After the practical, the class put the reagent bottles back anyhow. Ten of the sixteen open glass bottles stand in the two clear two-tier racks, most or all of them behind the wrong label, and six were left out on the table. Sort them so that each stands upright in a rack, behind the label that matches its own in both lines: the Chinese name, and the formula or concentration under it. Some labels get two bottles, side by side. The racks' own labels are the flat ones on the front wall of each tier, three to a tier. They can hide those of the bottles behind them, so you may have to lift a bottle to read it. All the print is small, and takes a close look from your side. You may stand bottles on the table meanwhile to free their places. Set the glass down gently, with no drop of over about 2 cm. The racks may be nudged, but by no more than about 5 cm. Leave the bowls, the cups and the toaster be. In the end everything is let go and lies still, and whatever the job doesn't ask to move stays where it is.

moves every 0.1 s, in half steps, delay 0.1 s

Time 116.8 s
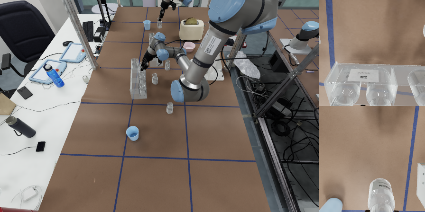C555 R498705653466594502496500400039 L460731507450587496508500400046

R502496502
hold
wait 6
R498460494 L508464490
R498420490 L513428479
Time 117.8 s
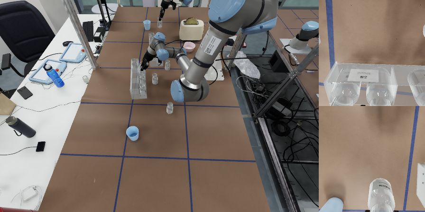C555 R498704653466594502496500400039 L460731507450587496508500400046

R489388464 L538414440
R482368441 L558410404500504500500
R468396389500496500490 L588438352
R458428346 L613468313500508500500
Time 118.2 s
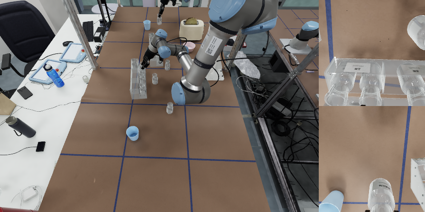C555 R497693649466594502496500400039 L464722502450587496508500400046

R446464300 L628488293500508500500
R439492268500494500490 L636498285500508500500
R435502256 L636498285500508500505
R434506252 L636496287500508500505
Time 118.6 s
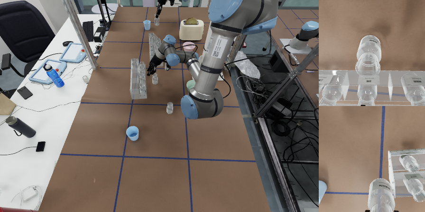C555 R491687628466594501497500400039 L478720478450587498505500400046

R434504254500494500490 L634496289500508500507
R437502256 L632494291500508500507
R437500258 L630494293500508500500
R437498258500496500490 L630492293500508500500
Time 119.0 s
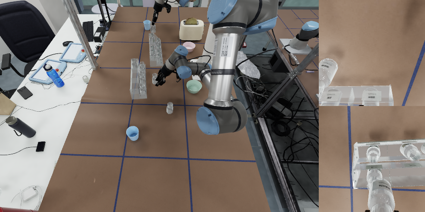C555 R483688599466594500500500400039 L494720452450587500501500400052

R437498258500496500490 L626492297500508500500
R437498258 L622492303500508500500
R439498260500494500490 L605492330
R439498260 L590494354
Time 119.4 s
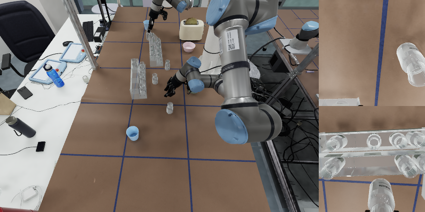C555 R475688571466594500501500400039 L509719428450587501498500400053

R439498260 L556494406500502500505
R437498260500494500490 L530496451500502500505
R437498258 L511498480500500500505
R437498258 L504498494500500500505
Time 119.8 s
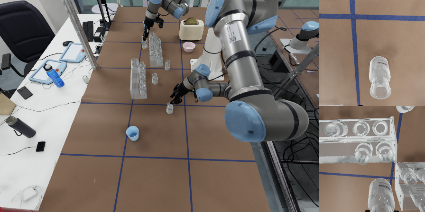C555 R467688542466594499503501400039 L518719415450587502497500400055

R437498258498494500490
R439498258
R439498260
R439498262500496500490
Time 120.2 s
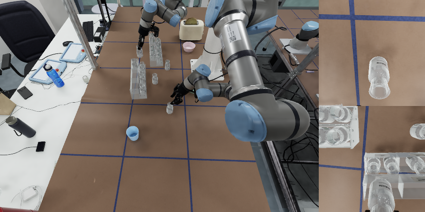C555 R459688514466594499505500400039 L518719415450587502497501400058

R443508278
R448518292500496500490
R462542343
R476564389
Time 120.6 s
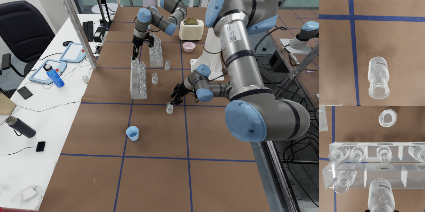C555 R452689490466594498506500400039 L518719414450587502497501400058

R490558442
R501546482
R504528498
R506514502
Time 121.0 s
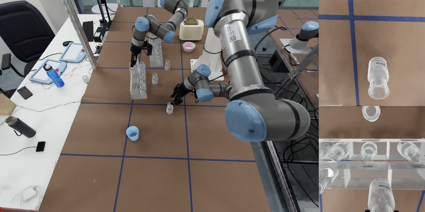C555 R449696478466594498507500400039 L518719414450587502497500400058

R504510504
R504506500
R504504500
R502502498
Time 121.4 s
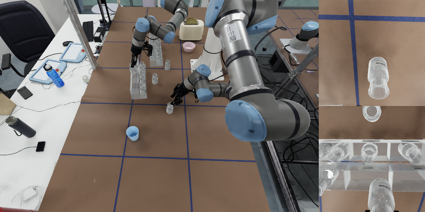C555 R449697479466594498507500400039 L518719414450587502497500400058

R502502498
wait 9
R500520500 L490528500
R500544500 L482554499
R500556500 L478574499
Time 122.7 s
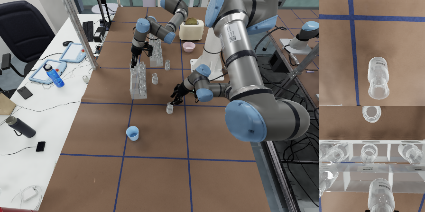C555 R450698479466594498507500400039 L518719414450587502497500400058

R502566500 L480586499
R502568502 L488576500
R502568504 L496562500
R500566504 L500540500
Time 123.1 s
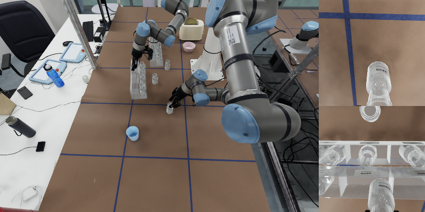C555 R450705478466594497508500400039 L515728414450587502497500400058

R500564504 L502524500
R500562504 L500512500500500500460
R500560504 L500506500500500500460
R502544502 L500504500500500500460
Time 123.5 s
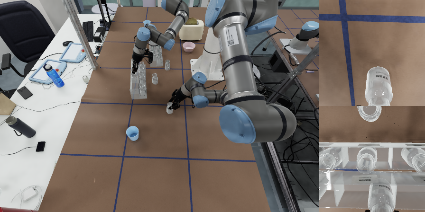C555 R450712478466594497508500400039 L515732414450587502497500400058

R502530502
R502518502500500500514 L500502500500500500460
R502510502500500500507 L500502500500500500461
R500506500500500500507 L502462500500500500461
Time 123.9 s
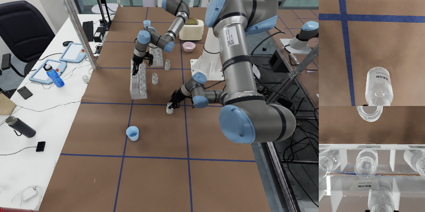C555 R450716478466594498507500400039 L515732414450587502497501400039

R502506502500500500507 L502422500500500500461
R502506502 L502372500
L500334498
L500330498
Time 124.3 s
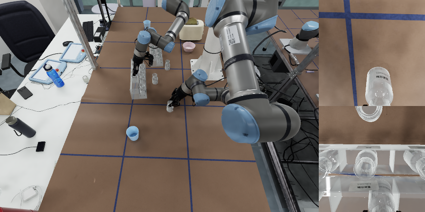C555 R450717478466594497508500400046 L515725414450587502497501400039

L500338498
L500390498
L500438498
L500470498
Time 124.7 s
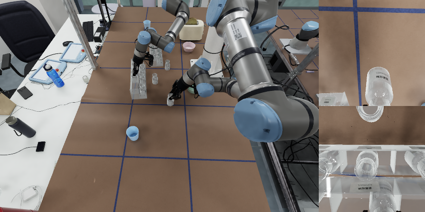C555 R450717479466594498507500400046 L515707414450587502497501400039

L500488498
L500494498
L500496498
hold
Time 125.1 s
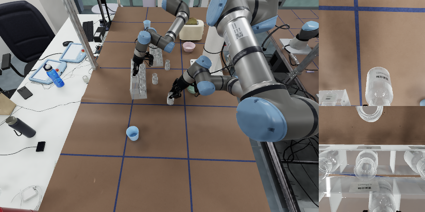C555 R450717478466594497508500400046 L515705414450587502497501400039

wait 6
R498462502 L475492529
R498424506 L450484558
R495390524 L416470601500496500490
R490372546 L389460632
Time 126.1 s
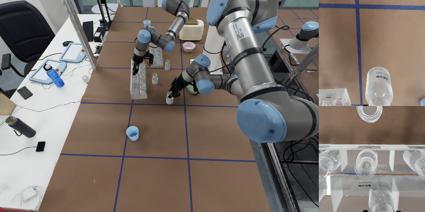C555 R450713478466594497508500400046 L513704417450587502497500400039

R484398593500504500500 L366450657500494500490
R479428633500508500500 L353444674500492500490
R471470679500510500500 L347442676500492500490
R466500713500512500500 L347440678500492500490
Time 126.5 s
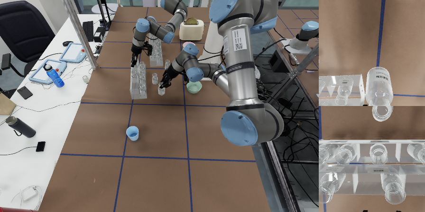C555 R448701487466594498506500400046 L498699434450587501499500400039

R463516732500512500500 L347440676500492500490
R463520740500512500500 L349440674500492500490
R465518732500512500505 L351442674500492500490
R467516723500512500505 L351442672500492500490
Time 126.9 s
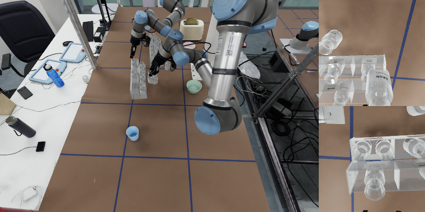C555 R444702514466594499501500400046 L480693455450587499503500400039

R471512689500510500506 L353442672500494500490
R476510657500508500506 L354442670500494500490
R486506601 L362454659500494500490
R492502552 L372464651500494500490
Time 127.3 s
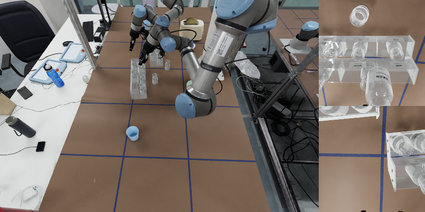C555 R440703537466594501497500400051 L462686475450587497505500400039

R497500522 L399504620
R498498506 L422540593
L452578556
L475606531
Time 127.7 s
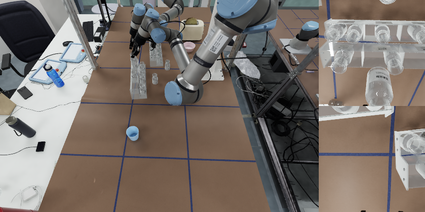C555 R440704541466594501496500400051 L450685489451587496507500400039

L492586512
L502558502
L506532496
L504514498
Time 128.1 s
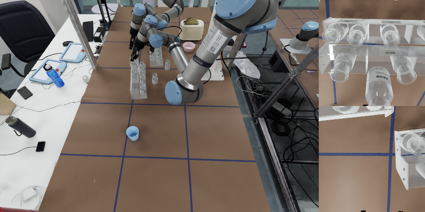C555 R440703541466594501496500400051 L447696492450587496508500400039

L504508500
L502504502
hold
hold
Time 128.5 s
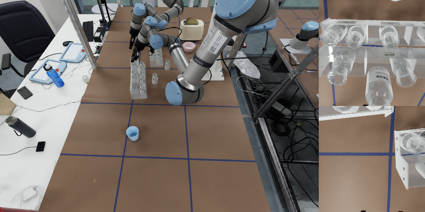C555 R440703541466594501496500400051 L448697492450587496508500400039

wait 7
L500534500
L500572500
L500600500
L500620498
L500606498
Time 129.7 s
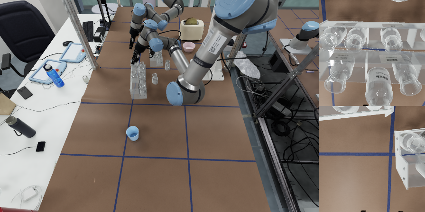C555 R440703542466594501496500400051 L448704493450587496508500400039

L500586498
L502558498
L502534498
L502518498500500500514
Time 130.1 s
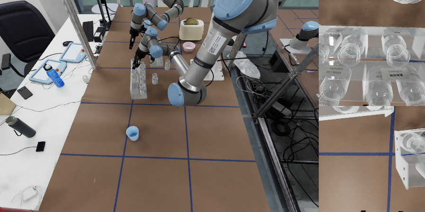C555 R440703542466594501496500400051 L448714493450587496508500400039

L500510498500500500507
L500506498500500500507
L500504496500500500507
L500502498500500500505
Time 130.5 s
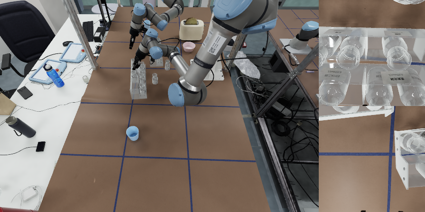C555 R440703542466594501496500400051 L448716493450587496508500400044

hold
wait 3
R511502534 L510468504
R523502567 L520434509500504500500
R538500613 L557424528500512500500
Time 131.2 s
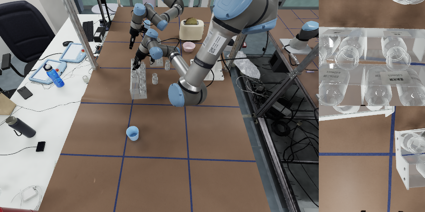C555 R440704542466594501496500400051 L448716492450587496508500400046

R548498650 L590426545500522500500
R557498674 L639462571500538500500
R561496688 L682502589500550500500
R554496666 L706528602500558500505
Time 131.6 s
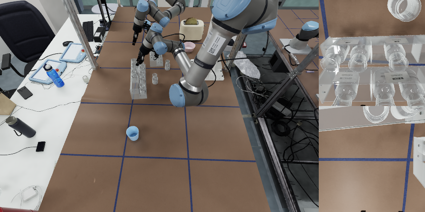C555 R445704558466594501496500400051 L458708497450587500499500400046

R547496640 L720542608500560500505
R529496589 L722544609500560500507
R516496545 L722542607502560500507
R505496518 L714540604502558500506
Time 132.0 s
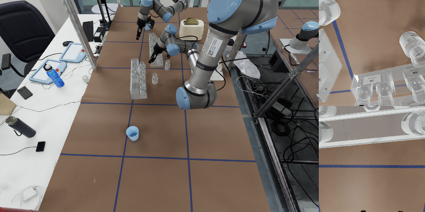C555 R451704575466594501496500400051 L483713510452587512475500403050

R500496504 L708536602502556500500
L680530587500548500505
L653526574500540500500
L598514546500526502500
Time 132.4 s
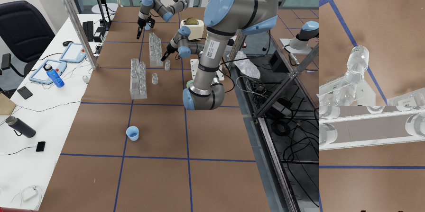C555 R452704577466594501496500400051 L508718522456587523454500411055

L551506524500512502500
L520500511
L504498504
hold
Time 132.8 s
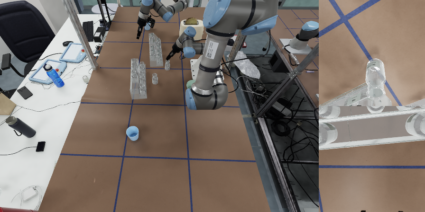C555 R451704577466594501496500400051 L517719526458587526447500415057

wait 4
L490522512
L483548521
L479572523
L479586523
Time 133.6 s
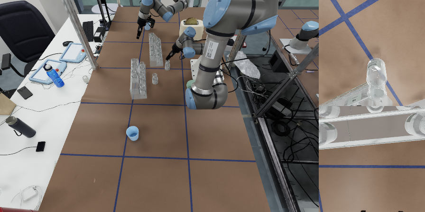C555 R451703577465594501496500400051 L516721527457586526447500415057

L486578513
L494564504
L498544500
L500526498
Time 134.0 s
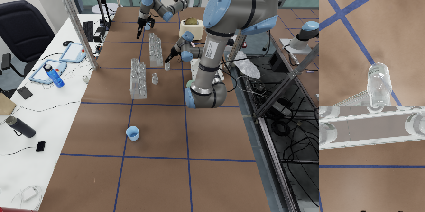C555 R451703577465594501496500400051 L514730529457586526447500415057

L502516498500500498460
L502510498500500498460
L502508496500500498460
L502506496
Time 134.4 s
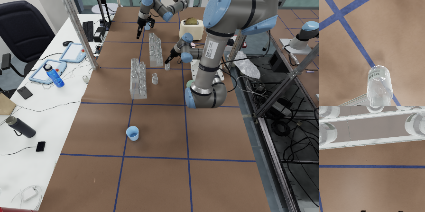C555 R451703577465594501496500400051 L514732530457586526447500415057

L500504496500500500460
L500504496500500500464
L500464496500500500464
L500424498500500500464
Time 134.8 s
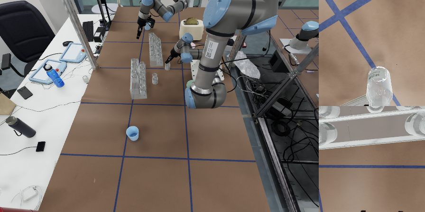C555 R451703577465594501496500400051 L514732530458587527447501415036

L500374498
L498332502
L498328502
L500334502
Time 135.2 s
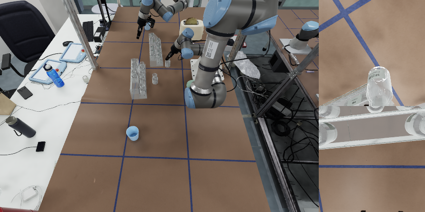C555 R451703577465594501496500400051 L514723529458587526447500415036

L500386502
L500434502
L500468502
L498486502
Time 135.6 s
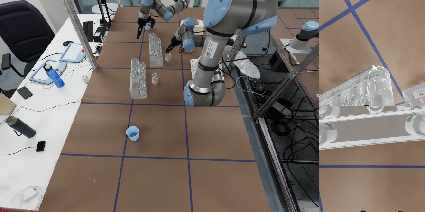C555 R451703577465594501496500400051 L514706529458587527447500415036

L498492502
L498492502
L500492502
L500494502
L500494502
L500496502
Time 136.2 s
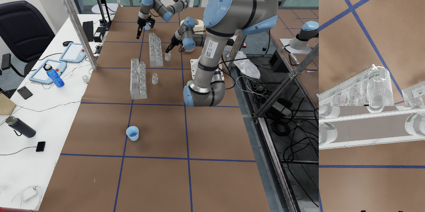C555 R451703577465594501496500400051 L514705529458587527447501415036

L500496502
hold
hold
hold
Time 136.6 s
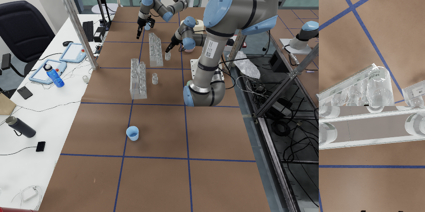C555 R451703577466594501496500400051 L514704529458587527447501415036

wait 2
R516492539 L480472513
R533482577 L459440526
R553468630500500500510 L420406551498502500490
R569456671500500500510 L387380572500504500490
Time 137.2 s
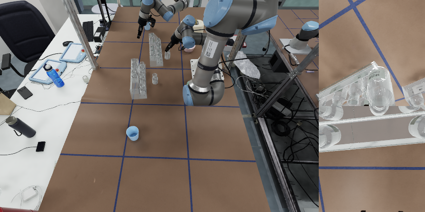C555 R453703580466594501496500400051 L512701531458587527447501415036

R582448701500500500519 L360374599498496500490
R591444721500500500518 L343374620500490500490
R591442719500500500518 L345400642500460500490
R588444711500500500517 L350424658500434500490
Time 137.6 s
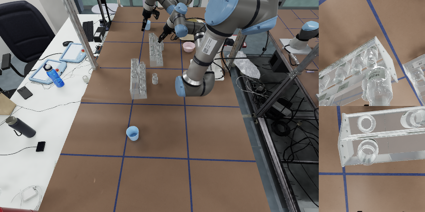C555 R461699600466594502496500400062 L500689540458587527447500415036

R577450679500500500515 L374462667500418500490
R564458650500500500515 L395490670500408500490
R542470594500500502510 L432526659500416500490
R520482547500500502509 L466556647500424502490
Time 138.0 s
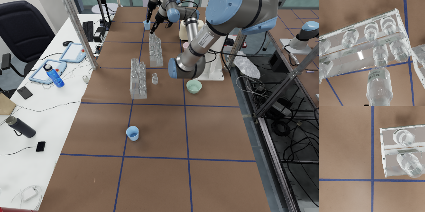C555 R472693626466594502496500400082 L481682561452587512476500403036

R509490518 L499580622500438500490
R500494504 L518594599500448500490
R498496500 L518586563500470500490
R498496500 L515576533500490500490
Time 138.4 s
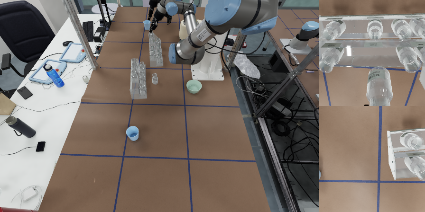C555 R474691630466594502496501400087 L479690577451587498504500400036

R498496500 L508558512
R498496500 L502546498
R498496500 L500542492
R498496500 L500540492
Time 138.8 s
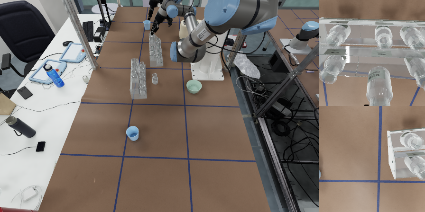C555 R474691630466594502496501400087 L481697580451587497507501400036

L500540494
L500540496
L500548496
L498554496
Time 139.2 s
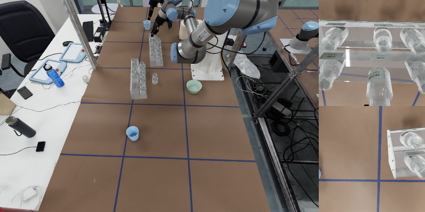C555 R473691630466594502496500400087 L481702579451587497506500400036

L498566496
L498576496
L500574496
L500570496
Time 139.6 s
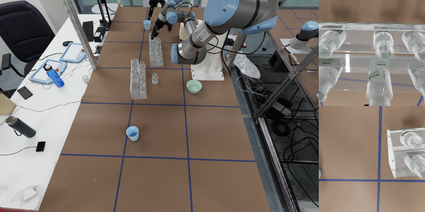C555 R473691630466594502496500400087 L481708579451587497506500400036

L500552496
L500534496
L500522496500500500514
L500514496500500500512
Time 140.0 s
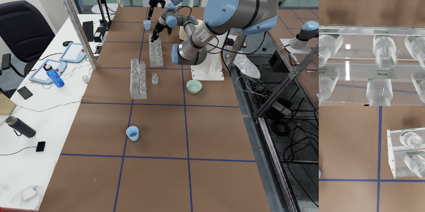C555 R473691630466594502496500400087 L481715579451587498506500400036

L498510496500500500512
L498508496498500500512
L498506496498500500511
L500504496
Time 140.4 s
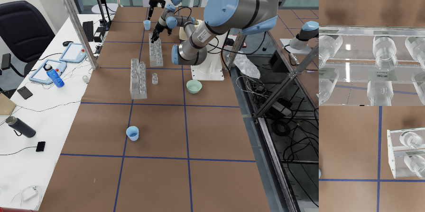C555 R473691630466594502496500400087 L481716579450587498506500400048

hold
hold
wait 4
L500460502
L500420500
